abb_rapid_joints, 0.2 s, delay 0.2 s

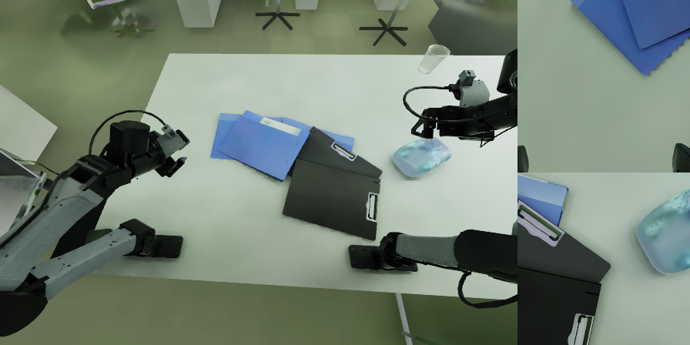R joints -14 78 98 -84 -6 -11, 276 -424 303, 45 0 -89, -2 -100 -1, 98. L joints -24 49 45 -39 -8 30, 259 289 197, 72 -16 -68, -58 -68 -45, 75. Camera -85 -1 727, 46 4 -89, 5 -100 -2
T_ROB_R: MoveAbsJ [-13.7,78.1,98.3,-84.3,-6.2,-11.0], vmax, fine, tool0;
T_ROB_R: g_MoveTo 98.2;
T_ROB_L: MoveAbsJ [-23.5,49.5,45.3,-39.1,-8.1,30.1], vmax, fine, tool0;
T_ROB_L: g_MoveTo 74.8;

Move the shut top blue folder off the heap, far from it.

T_ROB_L: MoveAbsJ [-34.2,48.8,32.0,-15.1,-12.5,44.9], vmax, fine, tool0;
T_ROB_L: g_MoveTo 67.8;
